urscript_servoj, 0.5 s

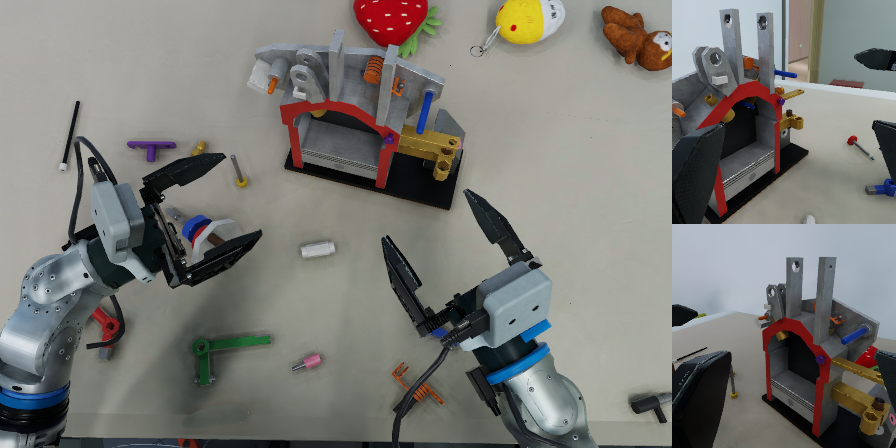R joints 8 -34 -10 -54 45 24 11, 257 -125 205, 87 48 11, 48 -88 3, 82. L joints -12 37 11 -27 -41 24 -42, 290 54 188, 46 -88 11, -89 -46 1, 82. Camera 80 -42 663, 36 0 -93, 0 -100 0
servoj([0.1432, -0.6004, -0.1771, -0.9427, 0.7841, 0.4116, 0.1911]) # right
rq_move(0) # right
servoj([-0.2046, 0.6494, 0.1989, -0.4695, -0.7193, 0.4211, -0.7322]) # left
rq_move(0) # left

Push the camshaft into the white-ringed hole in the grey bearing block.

servoj([0.1446, -0.6024, -0.1765, -0.9426, 0.7843, 0.4110, 0.1905]) # right
servoj([-0.2658, 0.7398, 0.2901, -0.1542, -0.7567, 0.3090, -1.0353]) # left
